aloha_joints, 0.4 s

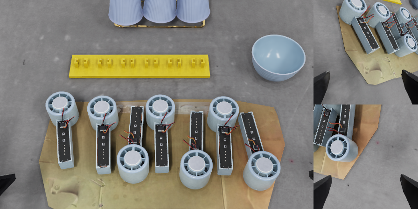R joints -15 63 49 -53 -27 -18, 251 -291 126, 41 35 -84, 21 -93 -29, 88. L joints 27 58 34 -40 50 22, 245 274 116, 57 -55 -61, -30 -83 48, 88. Camera 2 -1 700, 55 1 -83, 1 -100 0
[0.466, 1.021, 0.592, -0.698, 0.867, 0.380, 0.99, -0.261, 1.104, 0.850, -0.931, -0.473, -0.321, 0.99]

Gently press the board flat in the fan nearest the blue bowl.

[0.487, 1.015, 0.619, -0.672, 0.881, 0.415, 1.00, -0.265, 1.092, 0.842, -0.914, -0.492, -0.329, 1.00]
